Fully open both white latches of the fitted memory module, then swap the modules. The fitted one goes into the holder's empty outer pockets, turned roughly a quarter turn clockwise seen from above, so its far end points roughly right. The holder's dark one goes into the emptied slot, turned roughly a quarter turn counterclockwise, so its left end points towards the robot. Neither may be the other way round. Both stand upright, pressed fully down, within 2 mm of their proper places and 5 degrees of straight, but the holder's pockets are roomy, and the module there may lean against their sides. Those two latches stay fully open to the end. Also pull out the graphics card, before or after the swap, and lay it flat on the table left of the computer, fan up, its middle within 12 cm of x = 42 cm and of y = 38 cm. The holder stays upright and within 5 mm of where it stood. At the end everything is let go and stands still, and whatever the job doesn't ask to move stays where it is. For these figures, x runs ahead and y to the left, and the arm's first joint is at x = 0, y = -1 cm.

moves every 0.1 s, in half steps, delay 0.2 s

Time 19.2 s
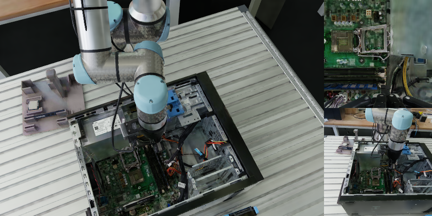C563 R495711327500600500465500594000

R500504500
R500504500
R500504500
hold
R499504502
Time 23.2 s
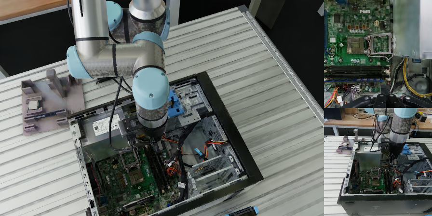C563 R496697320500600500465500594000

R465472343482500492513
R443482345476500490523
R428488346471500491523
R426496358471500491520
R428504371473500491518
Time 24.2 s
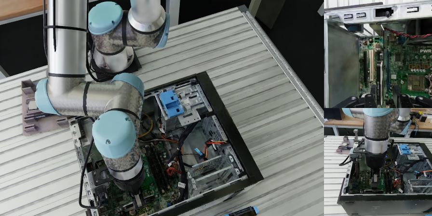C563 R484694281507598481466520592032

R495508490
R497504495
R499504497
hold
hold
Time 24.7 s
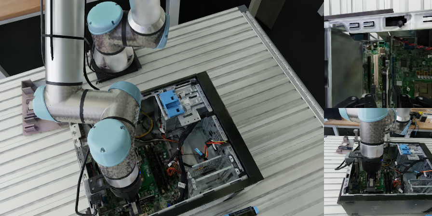C563 R483695278507598480466521592032

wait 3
R499510502
R501520503
R501530503
R501538503
R501540503
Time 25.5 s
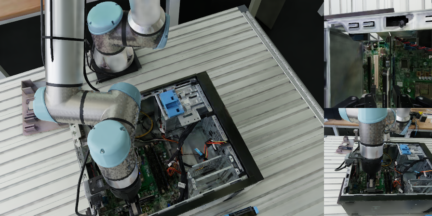C563 R482697278507598480466521592032

R501542503
R501532503
R501522503
R502514501
R502508501
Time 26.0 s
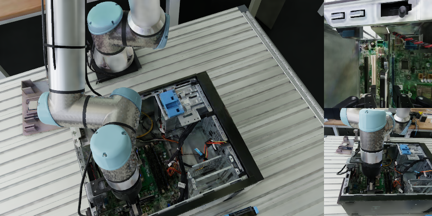C563 R482702278507598480466521592032

R502504501
hold
hold
hold
hold
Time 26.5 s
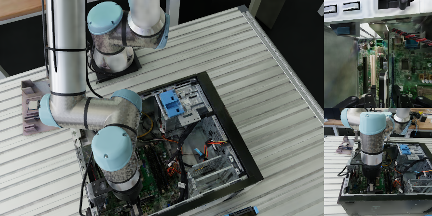C563 R483703278507598480466521592032

R500498500500500500469
R500498500500500500469
R500498500500500500469
hold
R498498499500500500481
R500498500500500500483
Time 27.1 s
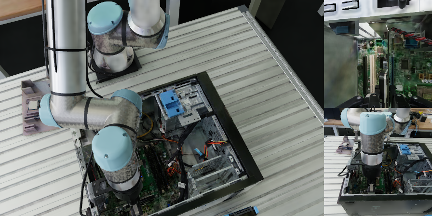C563 R483703278507598480466521592018

R500498500500500500483
R500498500500500500483
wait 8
R499494497
R499490496
R499486496
R500482494
R499478496
R499474496
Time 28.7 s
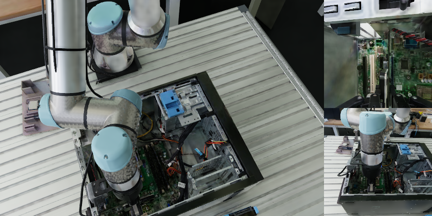C563 R483703279507598481466520592018

R504466499
R510462503
R522460509
R534462513
R543464518500500500485
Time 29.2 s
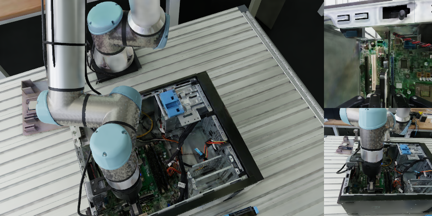C563 R483698279507598481466521592015

R546466519500500500486
R539452517500500500486
R531436514
R518408510
R511384506
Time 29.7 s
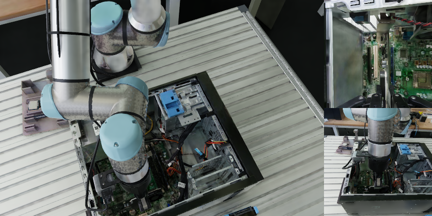C563 R489692281507598481466520592014

R505370504
R502364501
R502396501
R500428500
R500458500
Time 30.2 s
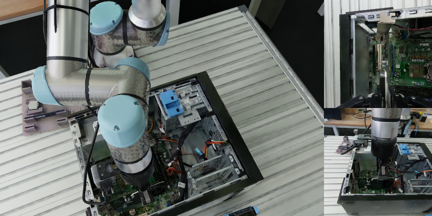C563 R490675282507598481466520592014

R500478500
R500490500
R501496498
hold
hold
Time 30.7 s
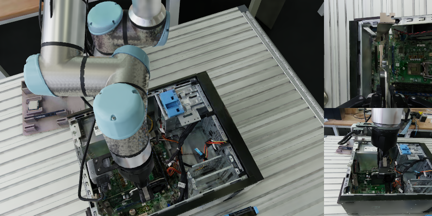C563 R491670282507598481466520592014

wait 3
R507470504497516501490
R511440510496534501490
R533410528491558501490
R552390542489578503490
R584406565488594505490
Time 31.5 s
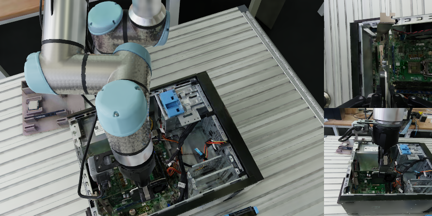C563 R492666283505598479474521594014

R609426584486602504490
R634452600486606504490
R649470612484608505490
R659482619484608505490
R664490623484610505490
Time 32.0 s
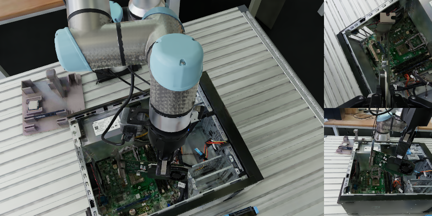C563 R507654294491596474522527594014

R668496624484610505490
R669498627484610505490
R675500628482594511490
R681502630480576517490
R684504632478552522490
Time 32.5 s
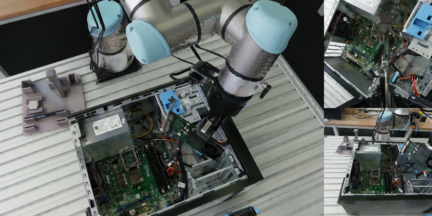C563 R531653311475594477566534566014

R685504630476530528490
R684506627475516532490
R684506625476506534490
R684510625476502536490
R685514623476500536490
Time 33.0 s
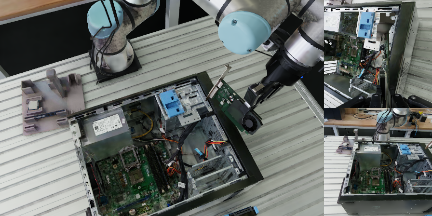C563 R559654330457587474573550546014

R671542615474500540490
R657570606474500542490
R618608583473500544490
R587638562472500546490
R553662538473500544490
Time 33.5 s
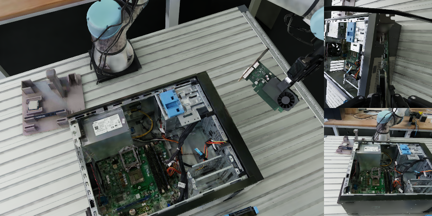C563 R585659347441572464561569538014

R531676523474498542490
R517670512477498537490
R508658507479498533490
R503614503486500525490
R501576503491500516490
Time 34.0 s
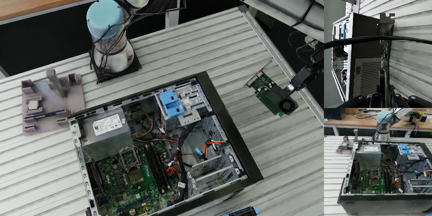C563 R592684352427553455545585527014

R499542502495500509490
R499520502
R497510501
R498504499
hold
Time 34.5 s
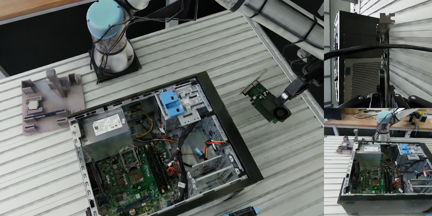C563 R592693352424546453539589524014

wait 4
R493524496
R486548491
R481574487
R476592484
R477590486
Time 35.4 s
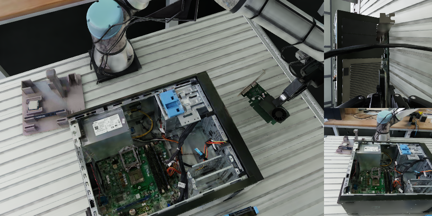C563 R591696351424545453539589524014

R481582487
R486566491
R492552493
R495542496
R497538497
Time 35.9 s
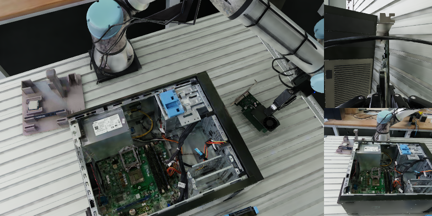C563 R588708350424545453539589524014

R499526497
R501518498
R501510498
R500506500
hold
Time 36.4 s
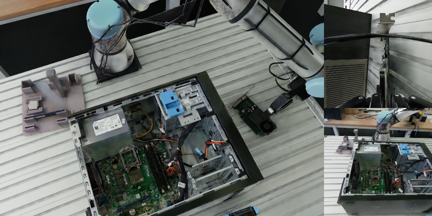C563 R588713349424545453539589524014

hold
hold
R501502498500500500524
R500500500500500500524
R500500500500500500524
R500500500500500500524
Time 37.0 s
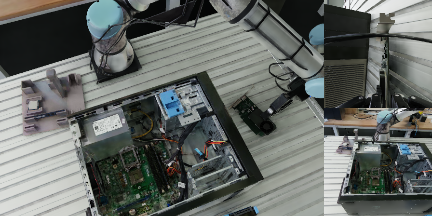C563 R588713349424546453539589524014

R500500500500500500516
hold
hold
hold
hold
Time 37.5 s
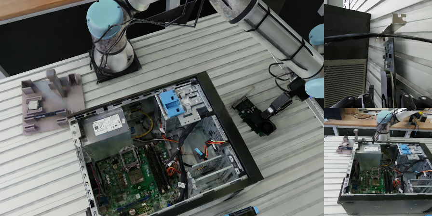C563 R588713349424546453539589524038

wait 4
R509500505
R516500509
R525500514
R530498518
R537496523
R542496526
R547476530
R548456533
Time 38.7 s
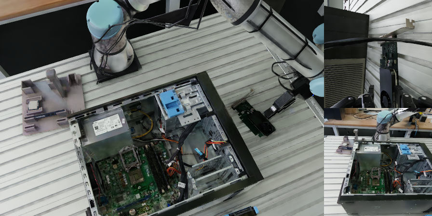C563 R592713352424545453539589524038

R541416528
R534382524
R525366519
R521358513
R514390509
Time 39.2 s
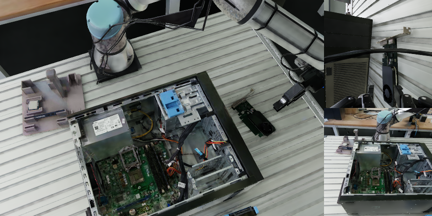C563 R598703355424545453538589524038

R508424507
R505454504
R503474503
R501484503
R501490503
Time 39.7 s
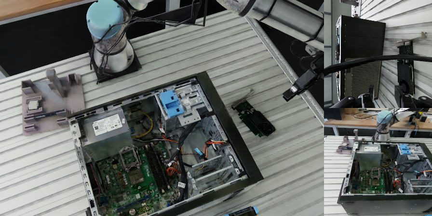C563 R599691356424545453538589524038

R501492503
R501496503
hold
hold
hold
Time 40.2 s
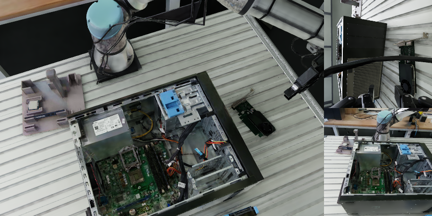C563 R599689357424545453539589524038

hold
R490474492504500493500
R480446485509500486500
R462402475517500474500
R447366464522500465500
R420352449527500456500
R399348436531500449500
R370374420530502447494
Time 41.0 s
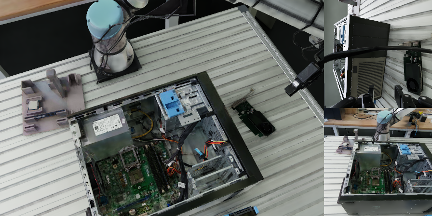C563 R595677354430557457549582530038

R349402407528504446494
R333438399526506447489
R322466394525508449489
R317484390524508451489
R313496389522508452491
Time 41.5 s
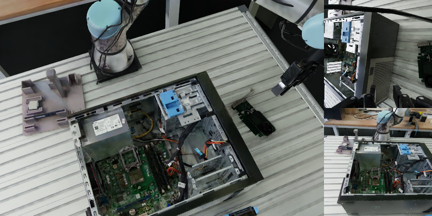C563 R574660340448580469570560540032

R313500389522508452490
R312502386522506452491
R312502386522506452490
R312502386522506452491
R312502386521508454489
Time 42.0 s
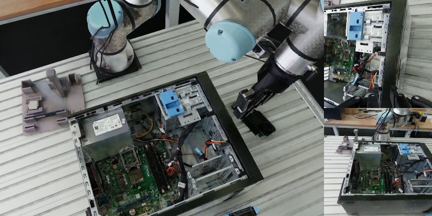C563 R546659323469594482584535542019

R311502388521508454491
R314504387521508454490
R312504386522508452491
R330530388522508451491
R347554389524510447492
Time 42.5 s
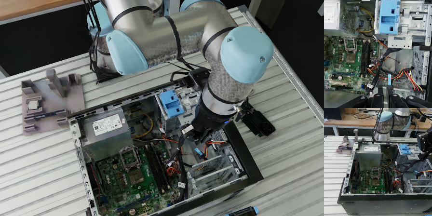C563 R518660306492600495591509541009

R396596405523510449495
R440630419523510449500
R481648441520508458500
R509658459516506465500
R524654476512504477500
